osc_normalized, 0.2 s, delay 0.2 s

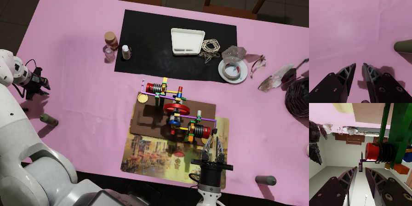R 370 -128 188, 92 38 7, -37 93 -7, 20. L 204 616 59, 8 -10 -99, -92 -39 -4, 19. Camera 152 -5 960, 28 17 -95, 53 -85 0

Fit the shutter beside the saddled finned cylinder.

[0.000, 0.000, 0.000, 0.000, 0.000, 0.000, 0.51, -0.225, 0.079, -0.019, 0.032, 0.037, 0.073, 0.53]
